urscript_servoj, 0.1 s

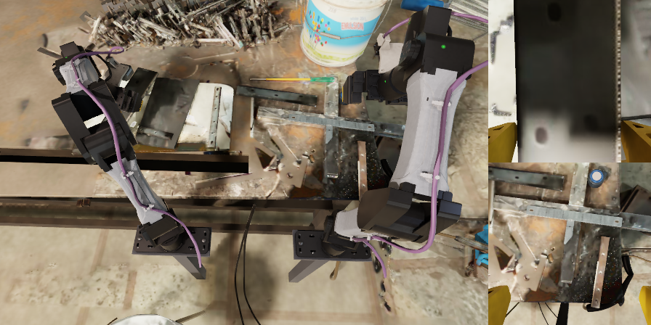R joints -13 77 97 -83 -7 -12, 272 -262 284, 47 2 -88, 2 -100 -1, 93. L joints 32 111 90 -53 21 46, 393 399 92, 42 -17 -89, -30 -95 4, 74. Camera -197 25 803, 48 0 -88, 3 -100 1
servoj([-0.2278, 1.3367, 1.6986, -1.4567, -0.1243, -0.2139]) # right
rq_move(0) # right
servoj([0.5669, 1.9399, 1.5724, -0.9218, 0.3695, 0.8032]) # left
rq_move(51) # left

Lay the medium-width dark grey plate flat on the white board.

servoj([0.6279, 2.0773, 1.7424, -0.8727, 0.2724, 0.6331]) # left
rq_move(163) # left
